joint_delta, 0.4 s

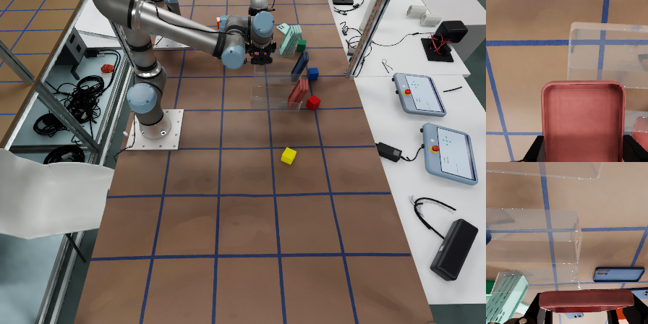R joints 88 -86 108 -112 -55 87, 500 -104 228, -1 58 -82, -100 -1 0, 73. L joints -111 -106 -95 -62 71 -112, 500 -46 211, 0 -34 -94, 100 1 0, 72. Camera 431 -1136 1006, -1 50 -87, 100 -1 -1

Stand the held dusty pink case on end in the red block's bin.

R477515471547473435477 L510526507467505494516
